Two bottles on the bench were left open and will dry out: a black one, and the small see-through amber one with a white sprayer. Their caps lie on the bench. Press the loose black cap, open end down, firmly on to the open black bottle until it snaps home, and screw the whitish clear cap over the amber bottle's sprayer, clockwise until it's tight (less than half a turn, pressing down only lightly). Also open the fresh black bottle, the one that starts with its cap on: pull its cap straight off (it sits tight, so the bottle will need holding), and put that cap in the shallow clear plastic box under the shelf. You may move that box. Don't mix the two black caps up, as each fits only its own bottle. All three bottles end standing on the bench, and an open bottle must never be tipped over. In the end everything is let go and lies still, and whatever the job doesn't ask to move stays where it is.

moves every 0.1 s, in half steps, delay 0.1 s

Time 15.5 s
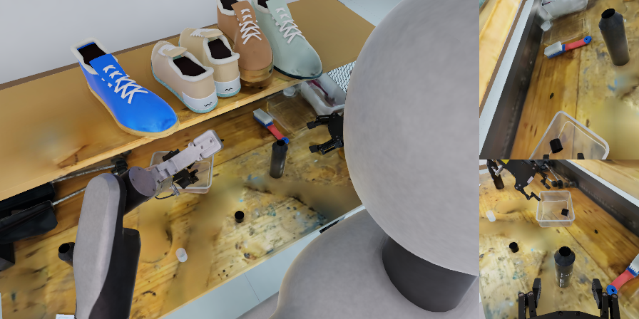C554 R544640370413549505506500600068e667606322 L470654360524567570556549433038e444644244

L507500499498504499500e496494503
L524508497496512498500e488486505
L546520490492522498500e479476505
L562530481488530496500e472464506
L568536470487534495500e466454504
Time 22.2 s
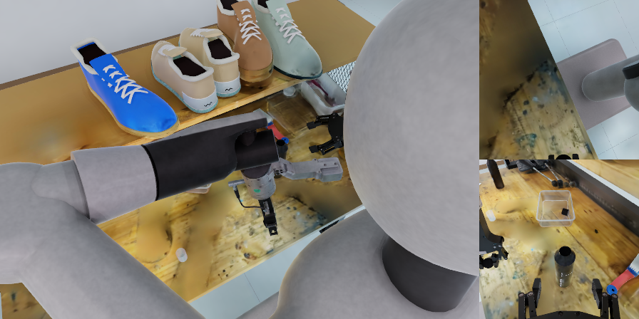C554 R544641370413549505506500600068e667606322 L516670328511599494512493401024e449573292

L416498526505498555490e591412526
L429490523505496541490e572436514
L455490517505498525490e545462506
L479496509503500511490e520486501
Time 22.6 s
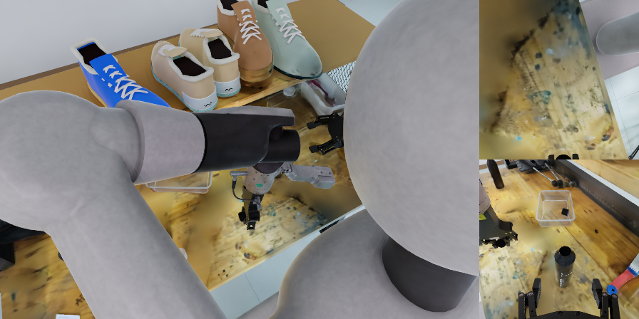C554 R544641370413549505506500600068e667606322 L502669332481598497515500401024e463559296

L495500504
hold
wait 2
L499522502e501516512
L498560504e496546529
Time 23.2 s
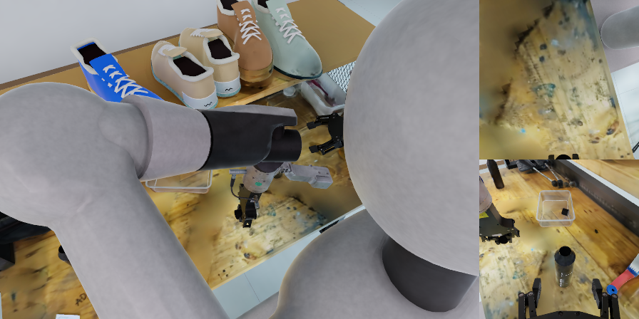C554 R544641370413549505506500600068e667606322 L502671334481598499515502401024e464561298

L497574496e496556534
L500544491e499534520
L503514495
hold
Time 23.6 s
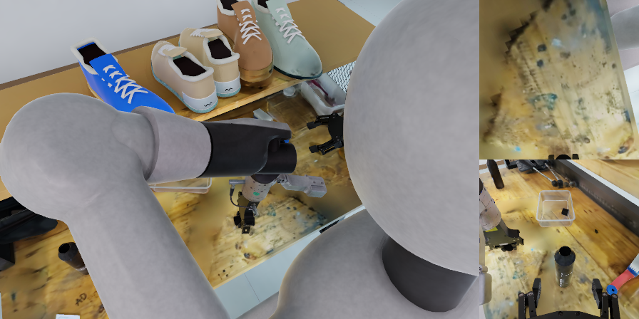C554 R544641370413549505506500600068e667606322 L501679333481598498515501401024e464565301

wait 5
L500500500500500500526
L500500500500500500526
L500500500500500500522
L500500500500500500506
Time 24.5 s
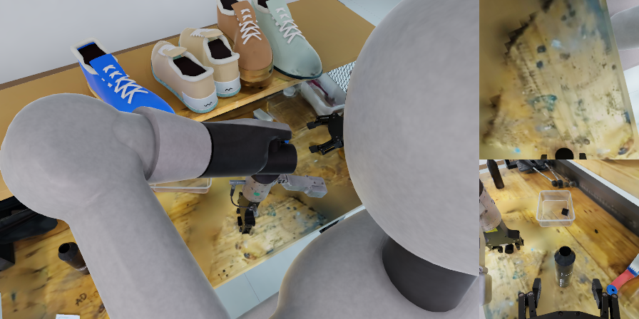C554 R544641370413549505506500600068e667606322 L502679333481598498515500401048e464565301

hold
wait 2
L500466500500500500507
L500432500500500500507
L499446506502500501505
